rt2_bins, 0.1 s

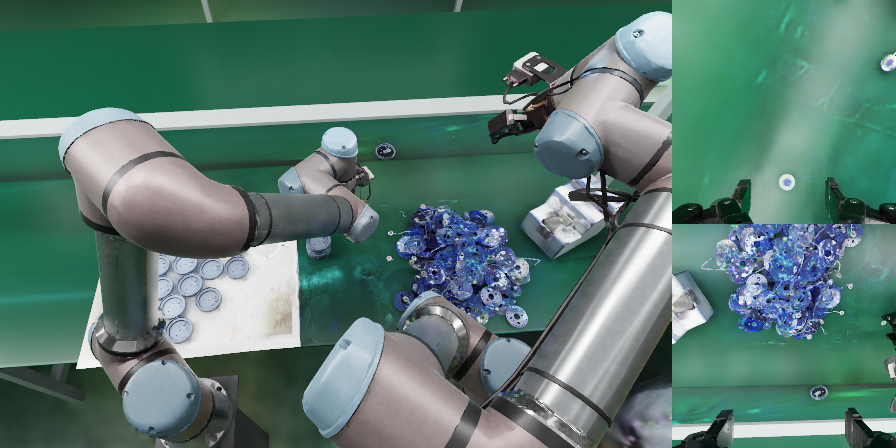R 377 -357 410, 46 4 -88, -1 100 4, 88. L 466 -32 24, 0 0 -100, -90 -44 0, 63. Camera -156 14 945, 56 -3 -83, -6 -100 0

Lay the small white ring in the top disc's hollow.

0 128 128 128 128 128 128 0 128 128 128 128 128 128 74
